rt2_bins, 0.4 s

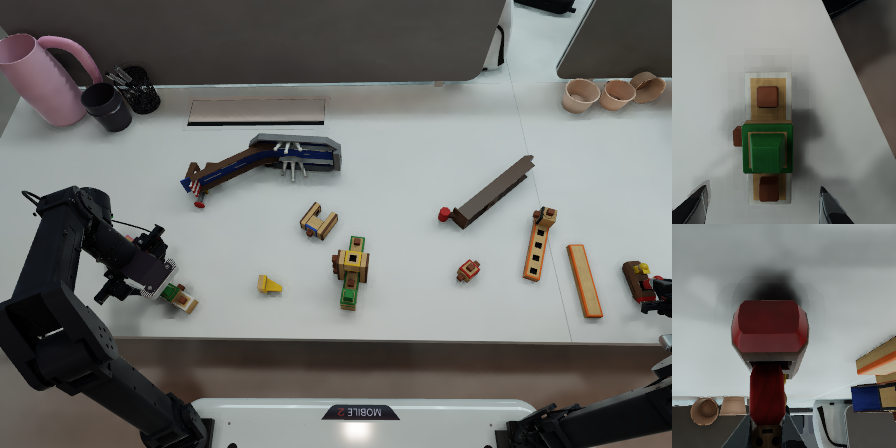R 276 -589 66, 70 5 -71, -8 100 0, 17. L 277 404 89, -14 -22 -97, -87 50 1, 55. Camera 2 7 865, 46 4 -89, 1 -100 -4

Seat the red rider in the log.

0 128 128 121 128 128 128 255 128 128 128 128 128 128 93
